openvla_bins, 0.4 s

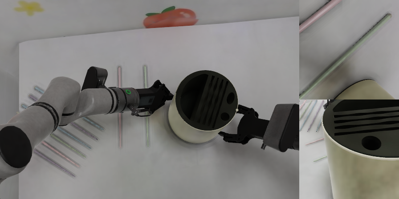R 206 59 821, -62 -12 77, 43 -88 21, 62. L 52 -9 848, 68 -6 73, 35 -85 -40, 0. Camera 902, 0 -23 -97

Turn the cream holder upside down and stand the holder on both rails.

127 125 113 140 121 128 255 129 124 112 129 129 127 0
